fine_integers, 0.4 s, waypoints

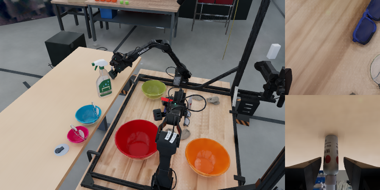R 548 -330 99, 69 -14 -71, 20 98 -1, 43. L 58 48 157, 36 -62 -70, -87 -49 -1, 79. Camera -33 887 981, 21 -74 -64, -96 -27 0
54821,-32972,9927,2286,23517,-1030,4338,5812,4816,15714,22365,-13104,9410,7941

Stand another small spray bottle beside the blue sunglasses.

54836,-32968,10002,2297,23518,-1038,2274,5813,4818,15712,22363,-13103,9427,7942
